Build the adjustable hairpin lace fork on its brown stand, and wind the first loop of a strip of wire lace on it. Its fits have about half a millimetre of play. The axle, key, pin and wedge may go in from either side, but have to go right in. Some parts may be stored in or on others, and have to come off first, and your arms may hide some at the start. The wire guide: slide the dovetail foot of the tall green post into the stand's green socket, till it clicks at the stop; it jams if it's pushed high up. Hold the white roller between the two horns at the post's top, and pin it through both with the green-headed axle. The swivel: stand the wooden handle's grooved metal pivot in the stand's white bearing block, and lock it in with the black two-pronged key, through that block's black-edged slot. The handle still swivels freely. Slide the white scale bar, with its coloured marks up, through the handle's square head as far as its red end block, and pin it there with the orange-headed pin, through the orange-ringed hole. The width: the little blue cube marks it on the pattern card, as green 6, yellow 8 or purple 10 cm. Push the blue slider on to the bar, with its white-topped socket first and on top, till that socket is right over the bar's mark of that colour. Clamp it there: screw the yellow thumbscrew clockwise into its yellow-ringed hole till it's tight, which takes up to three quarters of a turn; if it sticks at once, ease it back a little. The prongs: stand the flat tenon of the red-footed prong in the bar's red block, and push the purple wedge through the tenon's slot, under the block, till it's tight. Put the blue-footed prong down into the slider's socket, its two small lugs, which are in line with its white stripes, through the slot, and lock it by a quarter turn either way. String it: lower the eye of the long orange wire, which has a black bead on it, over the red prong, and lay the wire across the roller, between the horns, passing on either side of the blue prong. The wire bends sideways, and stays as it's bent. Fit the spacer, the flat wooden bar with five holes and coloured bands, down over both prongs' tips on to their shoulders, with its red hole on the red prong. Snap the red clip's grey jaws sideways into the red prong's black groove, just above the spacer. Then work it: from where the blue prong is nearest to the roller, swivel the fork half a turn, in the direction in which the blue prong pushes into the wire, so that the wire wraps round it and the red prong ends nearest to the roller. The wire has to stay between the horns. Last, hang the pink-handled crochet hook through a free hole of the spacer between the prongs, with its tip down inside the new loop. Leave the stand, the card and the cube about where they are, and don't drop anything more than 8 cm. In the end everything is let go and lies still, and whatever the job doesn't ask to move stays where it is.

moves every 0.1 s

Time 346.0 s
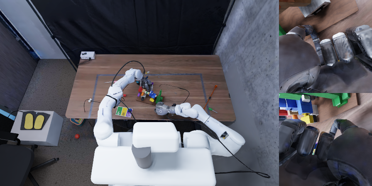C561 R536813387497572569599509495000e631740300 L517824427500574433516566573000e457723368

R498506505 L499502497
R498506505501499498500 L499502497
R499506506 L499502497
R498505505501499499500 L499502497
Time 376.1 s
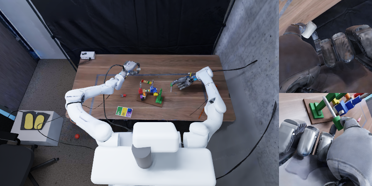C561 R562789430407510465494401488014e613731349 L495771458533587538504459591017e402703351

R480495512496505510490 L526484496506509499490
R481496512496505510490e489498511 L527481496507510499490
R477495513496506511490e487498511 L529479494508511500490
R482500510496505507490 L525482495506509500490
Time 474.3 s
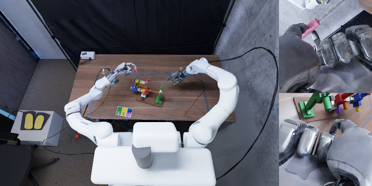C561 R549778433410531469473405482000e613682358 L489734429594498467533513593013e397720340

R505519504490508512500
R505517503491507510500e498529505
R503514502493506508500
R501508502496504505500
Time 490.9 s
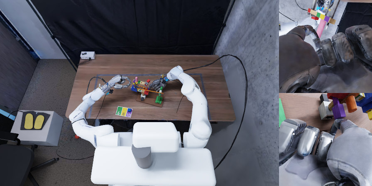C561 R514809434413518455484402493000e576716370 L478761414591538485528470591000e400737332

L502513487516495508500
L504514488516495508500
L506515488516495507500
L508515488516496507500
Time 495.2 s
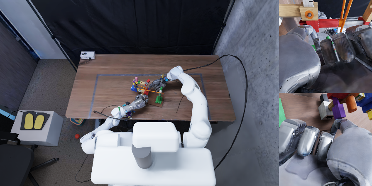C561 R514808434413518455484402493000e576716370 L507804412528517595571430492000e414763306

L503496506
L504497507
L502499505
L500500503
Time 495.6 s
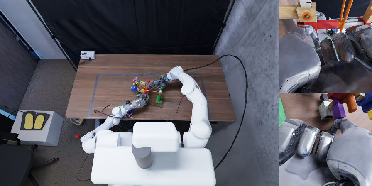C561 R514809434413518455484402492000e576716370 L508803413528517595571430492000e414763307

hold
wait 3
R499500499 L500500502
R499500498 L500500502
R499500498 L500500502
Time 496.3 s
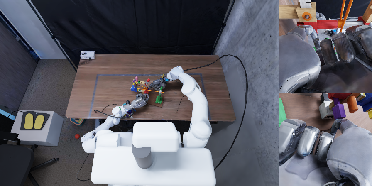C561 R515809433413518455484402492000e577715371 L508803414528517595571430492000e415763307

R498499498
R498499499
R498499499
R497499499
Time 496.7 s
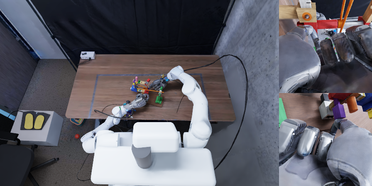C561 R515809434413518455484402492000e577715371 L508803414528517595571430492000e415763307

R497500498
R498500498
R498500499
hold
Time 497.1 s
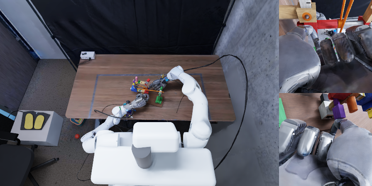C561 R515808434413518455484402492000e577715371 L508803414528517595571430492000e415763307

R499500499
R499500498
R499500498
hold
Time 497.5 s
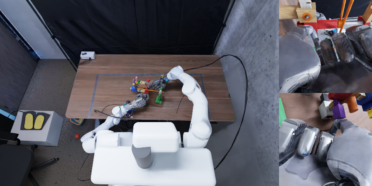C561 R515809434413518455484402492000e577715371 L508803414528517595571430492000e415763307

hold
hold
R498499498 L500500501
R498499498 L500501502
R498499497 L500501502
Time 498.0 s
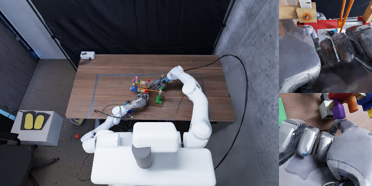C561 R515809434413519455483402492000e578714371 L509803414528517595571430491000e415763307

R498498496 L500501502
R497498496 L499501502
R496498497 L499501502
R496499497 L499501502
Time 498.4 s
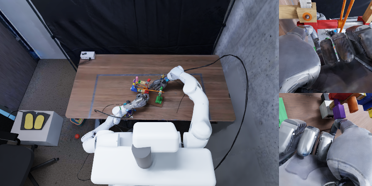C561 R515809434413519455483402492000e579714371 L509803414528517595571430491000e415763308

R496499497 L499501502
R496499497 L499501501
R496499496 L498501501
R496499496 L498501501
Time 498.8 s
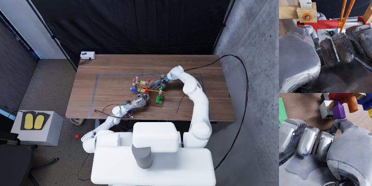C561 R515809434412519455483402492000e578714371 L509803414528517595571430491000e415763308

R496499497 L498501501
R496499497 L498501501
R496499497 L498501501
R496500496 L498501501
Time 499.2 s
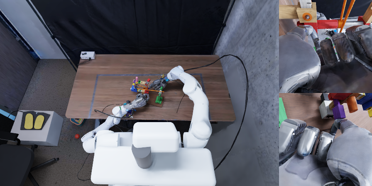C561 R515808434412519455483402492000e578714371 L509803414528517595571430491000e415763308

R496500496 L499501501
R497499497 L498501500
R497499499 L498501499
R497500500 L497501498
R499501501 L497500497
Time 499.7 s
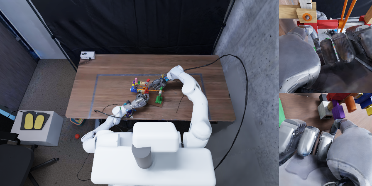C561 R514808434413518455484402492000e576715371 L509803414528517595571430492000e415763307

R501502502 L497500495
R502502505 L497500493
R504500509 L497498489
R506499513 L496496486
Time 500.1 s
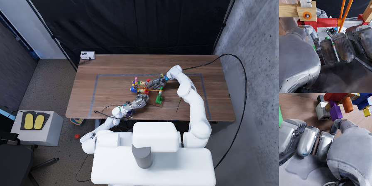C561 R513806435413516454486401493000e571719370 L508803412527517595571430492000e413762306

R511497511 L494495486e485491494
R515494507 L492495486e484489495
R519486505 L488493484
R523478506 L485488483
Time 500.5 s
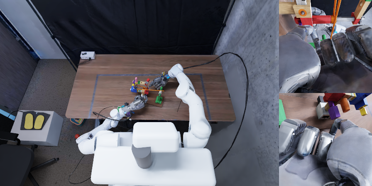C561 R516804436413515454486401494000e568721369 L505800408527517595571430492000e409760304

R528473506 L481487481
R527467503 L480485481
R520472503 L482488484
R525475504501500499540 L482487485500500501540
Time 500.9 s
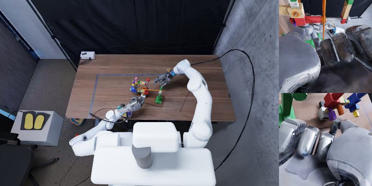C561 R526792437413516454486401493007e584705371 L498794402527517595571430492007e400752299

R528475503501500499540 L481485484500500501540
R531473503501501498523 L480483483500501501523
R522483503 L487491487
R521482502e518488495 L488490488
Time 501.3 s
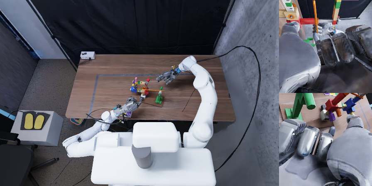C561 R535784436413517454484401493037e591697370 L491788398526517595571430493037e394745296

R525478499e521486493 L485486486
R525471503 L483483486
R516480504 L489491488
R516486502 L491493489
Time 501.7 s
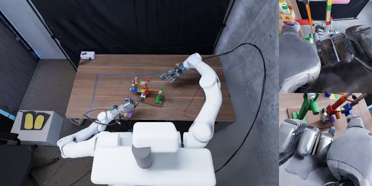C561 R541775436413516454485401493037e597692368 L486783395526517595571430493037e390738295

R517488500 L492492490
R518487501 L492491491
R515490502 L494493492
R513493502 L495495493
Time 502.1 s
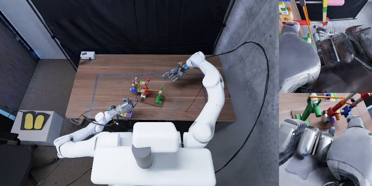C561 R546771435413516454485401493038e599689367 L482781393526517595571430493037e388733294

R511495502 L497495494
R511495501 L498496494
R510495501 L498495494e499497494
R510495502 L498496494e499498492
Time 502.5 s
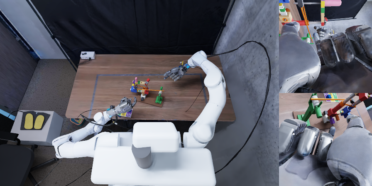C561 R548768435413517454485401493038e601688366 L480779393526517595572431492037e387731293

R510495502 L498497494
R509498502 L500499494
R507500502 L501498495
R506501502 L502498496
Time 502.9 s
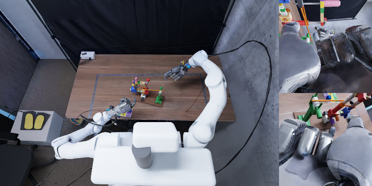C561 R549767435413517454485401493038e601687366 L480779392526517595572430493037e386730292

R506501502 L502499497
R506501502 L502499497
R506502503 L502499497
R504501502 L501499498
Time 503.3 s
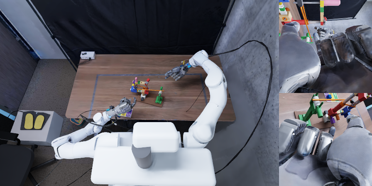C561 R550767435413517454484402493038e602687366 L480778391527517595571430492037e386730292

R502501501
hold
hold
hold
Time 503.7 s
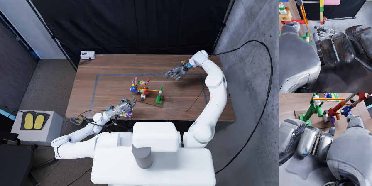C561 R550767435413518454484402493038e602687366 L480778391527517595571430492037e386730292

hold
hold
hold
hold
